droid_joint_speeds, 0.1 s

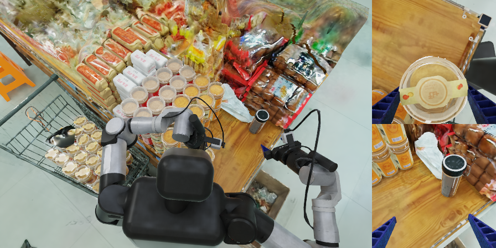R joints 39 -67 -57 -123 -107 57 -114, 342 -411 239, 74 32 -59, 39 -92 -1, 103. L joints -89 32 -52 -105 92 84 95, 269 -104 193, -10 -42 -90, -99 14 5, 89. Camera -96 -38 1200, 46 3 -89, 8 -100 0

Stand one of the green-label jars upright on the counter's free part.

[0.00, 0.00, 0.00, 0.00, 0.00, 0.00, 0.00, 0.00, -0.08, -0.46, -0.39, 0.59, -0.39, -0.13, 0.21, 0.54]
